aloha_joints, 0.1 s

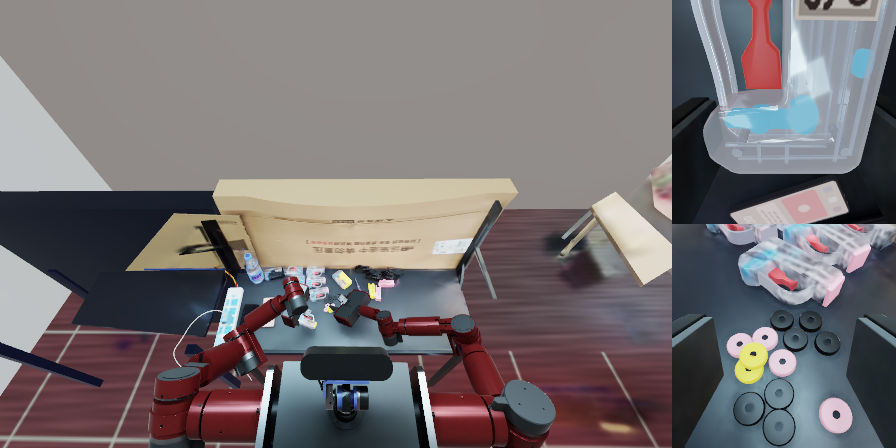R joints 159 -89 -22 74 13 -26 -106, 463 31 66, 48 64 -60, 81 -59 1, 53. L joints -122 -100 147 -93 -24 117 43, 390 188 92, 0 0 -100, -94 34 1, 56. Camera -90 5 1241, 65 2 -76, 2 -100 -2
[-2.127, -1.745, 2.568, -1.625, -0.420, 2.046, 0.757, 0.71, 2.768, -1.545, -0.386, 1.297, 0.235, -0.446, -1.852, 0.68]

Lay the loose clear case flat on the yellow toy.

[-2.127, -1.745, 2.568, -1.625, -0.420, 2.046, 0.757, 0.20, 2.741, -1.506, -0.381, 1.495, 0.137, -0.500, -1.855, 0.67]
